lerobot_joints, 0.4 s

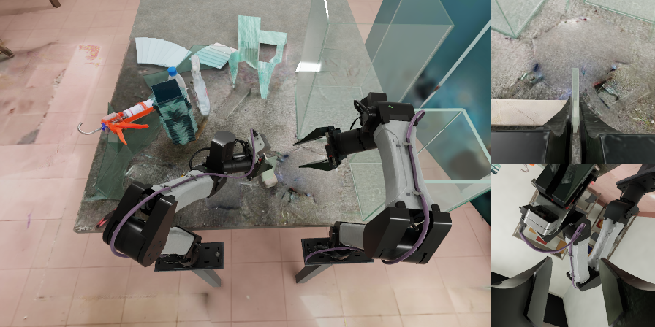R joints -9 71 71 -88 -54 55, 187 -102 290, 15 80 -58, -84 -21 -49, 53. L joints -29 76 29 23 41 13, 248 -31 132, 28 -91 -31, -95 -31 5, 5. Camera -169 43 868, 50 0 -87, -4 -100 -2
{"right_j1.pos": -9.0, "right_j2.pos": 71.3, "right_j3.pos": 71.4, "right_j4.pos": -88.2, "right_j5.pos": -54.3, "right_j6.pos": 54.9, "right_grip.pos": 61, "left_j1.pos": -29.4, "left_j2.pos": 75.9, "left_j3.pos": 29.4, "left_j4.pos": 22.8, "left_j5.pos": 40.9, "left_j6.pos": 12.8, "left_grip.pos": 6}

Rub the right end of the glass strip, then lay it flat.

{"right_j1.pos": -9.0, "right_j2.pos": 71.2, "right_j3.pos": 71.4, "right_j4.pos": -88.2, "right_j5.pos": -54.3, "right_j6.pos": 54.9, "right_grip.pos": 62, "left_j1.pos": -30.5, "left_j2.pos": 69.0, "left_j3.pos": 38.0, "left_j4.pos": -3.4, "left_j5.pos": 31.4, "left_j6.pos": 31.7, "left_grip.pos": 0}
